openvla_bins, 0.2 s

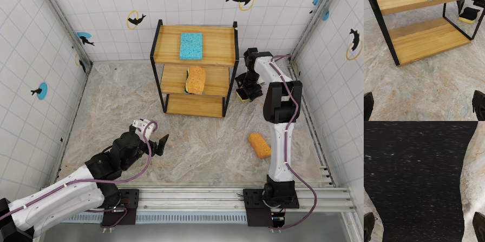R 320 -141 1010, 7 41 91, 44 80 -40, 95. L -98 39 760, 47 -47 75, 87 42 -27, 96. Camera 845, -4 -49 -87

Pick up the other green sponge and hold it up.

128 128 128 128 128 128 255 128 128 128 128 128 128 255
